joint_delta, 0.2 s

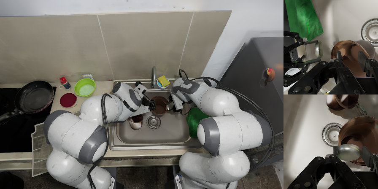R joints -27 0 28 -146 45 136 40, 435 -181 130, -1 49 -87, 97 22 12, 48. L joints -20 4 -13 -140 -67 148 27, 414 -64 157, 0 -59 -81, 5 80 -59, 34. Camera -83 14 1208, 50 -1 -87, -3 -100 -1

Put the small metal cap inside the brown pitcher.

R513490516482561499554461 L511491501495429463543499
